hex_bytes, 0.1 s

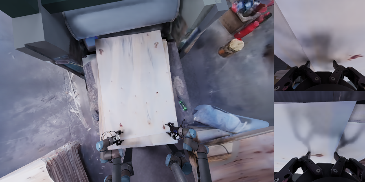R 338 1276 -309, -65 76 -4, 11 5 -99, 88. L -153 1276 -391, 64 76 6, -3 -5 100, 88. Camera 1390, 0 99 10, 100 0 0

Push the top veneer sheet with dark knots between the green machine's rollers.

8067C880380080080000080182F7FF800800800000
